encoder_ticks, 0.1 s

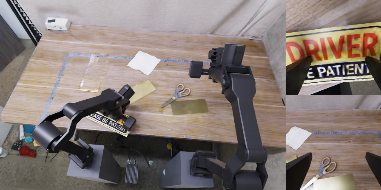R joints 1 70 74 -44 -1 1, 354 -246 277, 76 3 -65, 1 -100 -2, 86. L joints -33 87 44 -47 -1 -5, 191 129 15, 1 1 -100, -48 -88 -1, 86. Camera -103 3 838, 48 1 -88, 7 -100 2
2056,2849,2888,1545,2036,2054,86,1677,3037,2553,1509,2040,1996,86

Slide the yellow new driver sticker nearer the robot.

2056,2849,2888,1545,2036,2054,86,1647,3052,2571,1501,2047,1932,86
